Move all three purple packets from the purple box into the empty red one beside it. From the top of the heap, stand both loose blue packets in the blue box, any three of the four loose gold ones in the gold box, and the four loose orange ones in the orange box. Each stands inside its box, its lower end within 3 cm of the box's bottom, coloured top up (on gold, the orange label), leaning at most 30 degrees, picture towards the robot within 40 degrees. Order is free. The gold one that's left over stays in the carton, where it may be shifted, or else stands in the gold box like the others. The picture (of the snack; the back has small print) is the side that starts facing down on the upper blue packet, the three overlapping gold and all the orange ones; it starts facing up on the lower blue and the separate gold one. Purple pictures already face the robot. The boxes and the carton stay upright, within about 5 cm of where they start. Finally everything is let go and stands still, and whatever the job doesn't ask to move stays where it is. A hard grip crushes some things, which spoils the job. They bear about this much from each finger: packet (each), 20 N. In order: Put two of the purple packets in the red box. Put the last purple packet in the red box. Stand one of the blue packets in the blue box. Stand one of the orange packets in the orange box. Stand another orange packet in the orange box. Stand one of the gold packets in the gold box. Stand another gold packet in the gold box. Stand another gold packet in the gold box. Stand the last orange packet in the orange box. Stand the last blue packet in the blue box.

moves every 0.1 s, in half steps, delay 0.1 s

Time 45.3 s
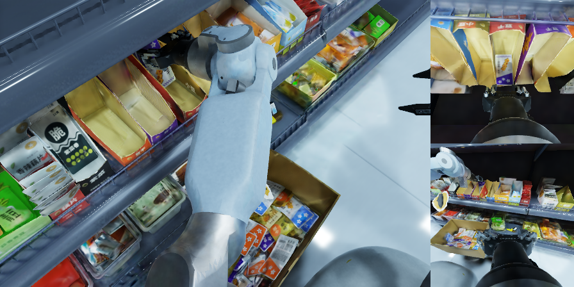C558 R597642374432559544553499585103e690601260 L461631398435542564430502428057e495607261

L499506499
L500510500
L500512500
L501516501e492490500
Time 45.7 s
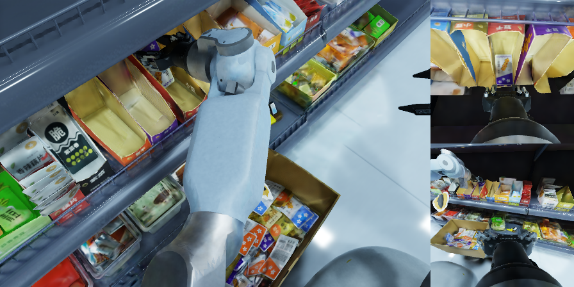C558 R597642374432559544553499585103e690601260 L460632398435542563431501428057e494606261

L503512500e489488501
L500500500500500500500
hold
hold
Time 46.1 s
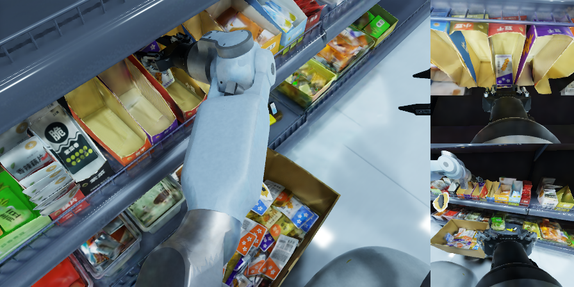C558 R597642374432559544553499585103e690601260 L460632399435541564431502428057e493604261

hold
L500502500500500500514
L500502500500500500514
L500502500500500500511
